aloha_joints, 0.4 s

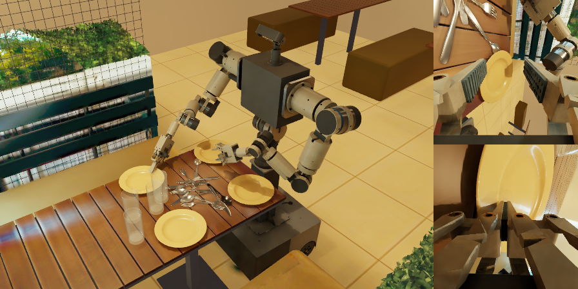R joints 131 -90 37 67 6 -51 126, 590 -215 30, 70 26 -66, 62 23 75, 0. L joints -101 -97 145 -116 -29 74 -69, 334 -5 149, 7 -84 -53, 5 -53 85, 48. Camera 1206 1304 1285, -46 -69 -56, -83 56 0
[-1.765, -1.696, 2.534, -2.028, -0.506, 1.299, -1.207, 0.64, 2.285, -1.569, 0.641, 1.162, 0.103, -0.896, 2.192, 0.00]

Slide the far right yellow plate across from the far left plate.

[-1.765, -1.696, 2.534, -2.028, -0.506, 1.299, -1.207, 0.66, 2.257, -1.543, 0.651, 1.257, 0.097, -0.958, 2.191, 0.00]
